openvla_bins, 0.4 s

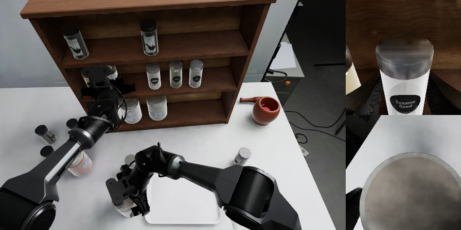R -146 273 663, -40 72 56, -51 -69 51, 91. L -204 -123 692, -9 -61 78, 100 -9 4, 42. Camera 778, -2 -58 -81

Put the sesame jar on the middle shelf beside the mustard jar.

128 128 128 128 128 129 114 128 128 129 128 128 129 156
